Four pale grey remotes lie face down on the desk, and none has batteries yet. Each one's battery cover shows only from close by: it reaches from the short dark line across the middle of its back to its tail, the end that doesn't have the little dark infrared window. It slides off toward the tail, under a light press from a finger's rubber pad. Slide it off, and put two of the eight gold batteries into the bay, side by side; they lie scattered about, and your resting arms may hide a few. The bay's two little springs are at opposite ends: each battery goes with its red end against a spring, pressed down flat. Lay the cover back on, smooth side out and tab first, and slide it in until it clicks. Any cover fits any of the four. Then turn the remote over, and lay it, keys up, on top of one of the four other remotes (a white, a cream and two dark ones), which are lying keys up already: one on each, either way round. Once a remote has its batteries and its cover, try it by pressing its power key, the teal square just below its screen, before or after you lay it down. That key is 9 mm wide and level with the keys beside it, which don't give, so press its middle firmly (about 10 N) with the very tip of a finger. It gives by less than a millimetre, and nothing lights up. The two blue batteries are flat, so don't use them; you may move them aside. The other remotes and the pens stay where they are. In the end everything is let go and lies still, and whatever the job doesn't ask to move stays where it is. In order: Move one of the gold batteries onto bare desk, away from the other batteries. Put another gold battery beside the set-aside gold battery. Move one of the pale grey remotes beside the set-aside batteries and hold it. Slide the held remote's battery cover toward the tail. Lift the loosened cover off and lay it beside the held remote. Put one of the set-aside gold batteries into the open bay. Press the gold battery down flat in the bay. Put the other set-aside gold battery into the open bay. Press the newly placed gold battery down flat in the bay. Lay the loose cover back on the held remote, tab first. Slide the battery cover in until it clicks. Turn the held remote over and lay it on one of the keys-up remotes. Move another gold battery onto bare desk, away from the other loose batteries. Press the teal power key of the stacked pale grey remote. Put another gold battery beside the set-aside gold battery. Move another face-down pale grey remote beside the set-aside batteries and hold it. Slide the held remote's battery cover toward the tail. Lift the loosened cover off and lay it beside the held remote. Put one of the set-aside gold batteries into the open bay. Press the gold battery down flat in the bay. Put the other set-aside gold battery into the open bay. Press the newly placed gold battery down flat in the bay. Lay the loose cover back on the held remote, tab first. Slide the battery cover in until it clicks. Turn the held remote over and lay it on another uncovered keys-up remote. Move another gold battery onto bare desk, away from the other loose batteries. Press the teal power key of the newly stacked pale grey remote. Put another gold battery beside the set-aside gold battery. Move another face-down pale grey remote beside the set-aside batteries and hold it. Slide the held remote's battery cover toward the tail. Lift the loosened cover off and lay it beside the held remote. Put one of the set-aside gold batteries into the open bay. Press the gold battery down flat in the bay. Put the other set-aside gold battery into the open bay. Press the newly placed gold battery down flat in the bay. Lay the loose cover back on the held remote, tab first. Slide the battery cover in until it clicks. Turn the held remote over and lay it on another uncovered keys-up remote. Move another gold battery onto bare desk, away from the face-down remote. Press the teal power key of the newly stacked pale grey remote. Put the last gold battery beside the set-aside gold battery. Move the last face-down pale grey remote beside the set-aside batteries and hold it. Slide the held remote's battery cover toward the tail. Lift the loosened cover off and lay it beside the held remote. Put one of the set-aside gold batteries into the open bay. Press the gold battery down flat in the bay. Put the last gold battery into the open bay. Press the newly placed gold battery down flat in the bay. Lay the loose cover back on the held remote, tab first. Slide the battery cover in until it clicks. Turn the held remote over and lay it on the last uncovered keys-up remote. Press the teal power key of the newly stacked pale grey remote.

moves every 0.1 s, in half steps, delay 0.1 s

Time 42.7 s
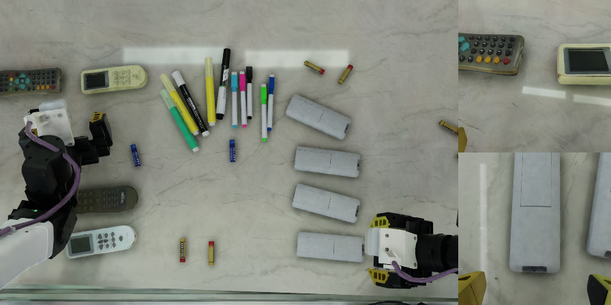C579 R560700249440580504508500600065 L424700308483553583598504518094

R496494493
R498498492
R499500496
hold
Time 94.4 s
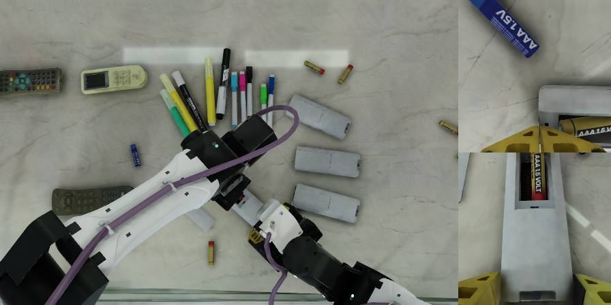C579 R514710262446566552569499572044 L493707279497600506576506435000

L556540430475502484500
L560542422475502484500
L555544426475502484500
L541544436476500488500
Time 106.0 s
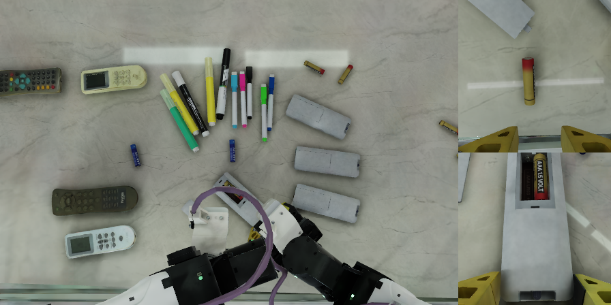C579 R514710262446566552569499572044 L492699242503599510600497500026

L491528504502494506500
L499514504
L503504505
L503502505
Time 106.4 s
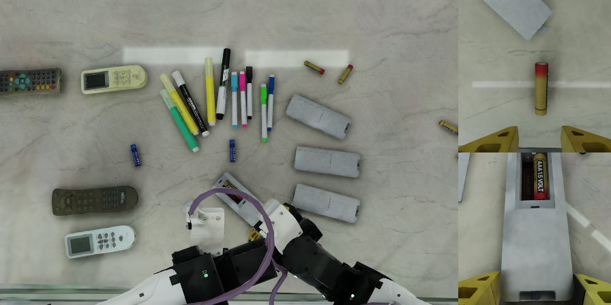C579 R514710262446566552569499572044 L490702242499599511600501503026

hold
hold
hold
hold
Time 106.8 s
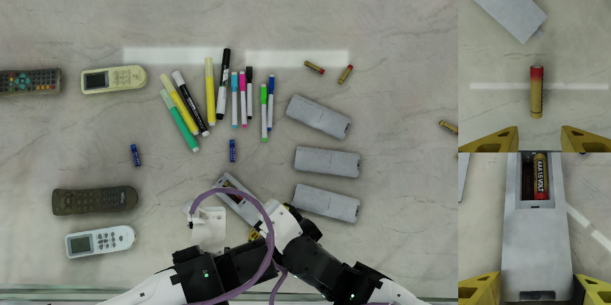C579 R514710262446566552569499572044 L491702243500599512600500503026

L500506500
L502514501500504500500
L504528501
L504538501501506498500
L502538499
L502532499499506498500
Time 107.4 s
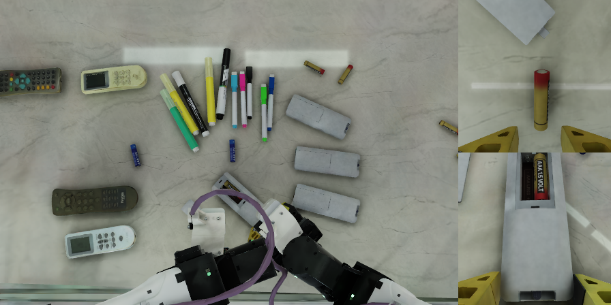C579 R514710262446566552569499572044 L490706243499599511600501503026

L507520502
L509512504
L507506502
L506502500
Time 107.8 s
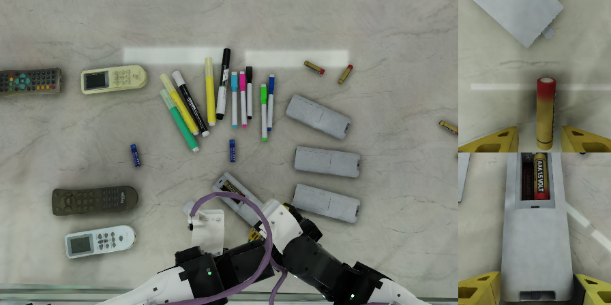C579 R514710262446566552569499572044 L490711243499599511600501503026

hold
hold
hold
L502500499500504500482
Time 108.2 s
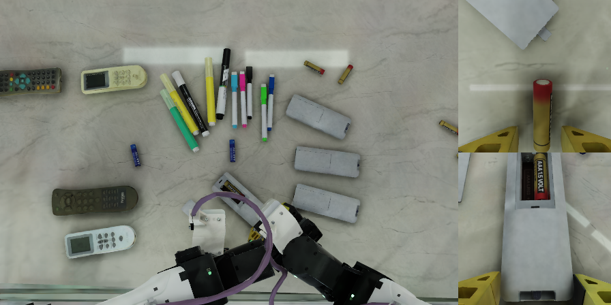C579 R514710262446566552569499572044 L490711243499599511600500502026

L502500499500502500482
L499500498500502500491
hold
hold
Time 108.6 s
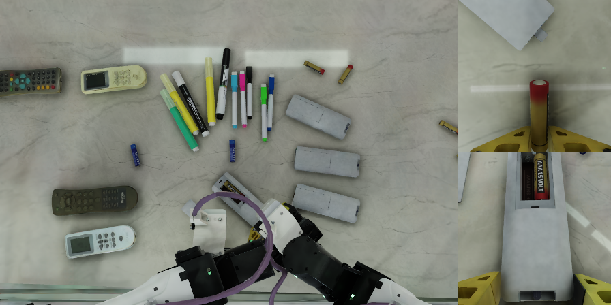C579 R514710262446566552569499572044 L490711243500599512600500501010

hold
L501472502
L503446503499498498500
L495428514494488500500
L488416524487478499500
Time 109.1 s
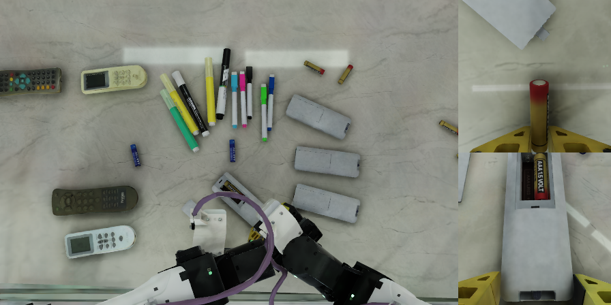C579 R514710262446566552569499572044 L490710243499599511600501501010

L484424552475454500500
L481438569463432501500
L513446581459412494500
L540456581458398488500
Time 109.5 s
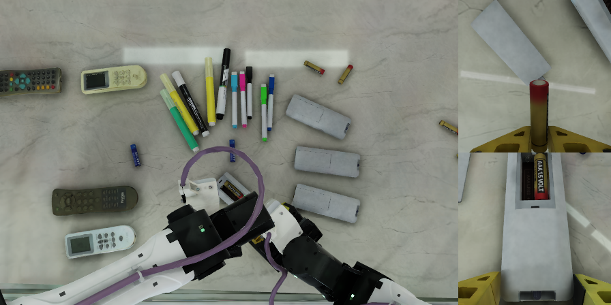C579 R514710262446566552569499572044 L491700256500600504597499524009

L558466557463404485500
L566472539469410485500
L555486519476432488500
L549496512484450486500
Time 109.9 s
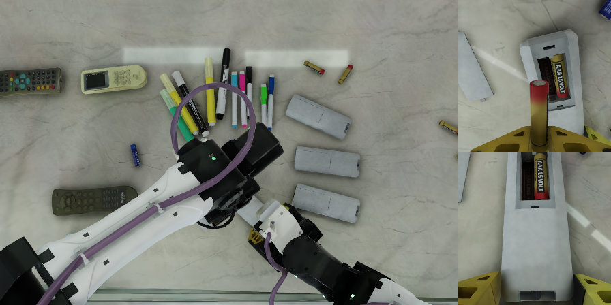C579 R514710262446566552569499572044 L500697270509599495578496562009

L517510495486466493500
L503518489487476497500
L499516488489484499500
L497514488489488499500
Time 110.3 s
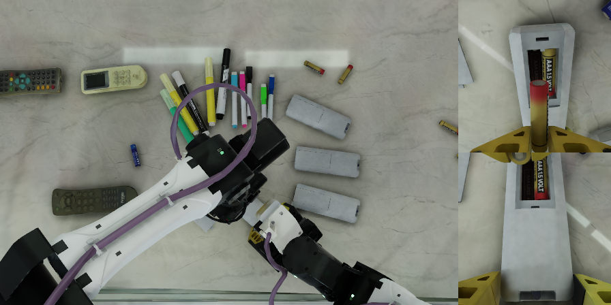C579 R514710262446566552569499572044 L502699270511599492569498572009

L503506495491490498500
L503502497493490498500
L503500497493490498500
L503498497493490498500
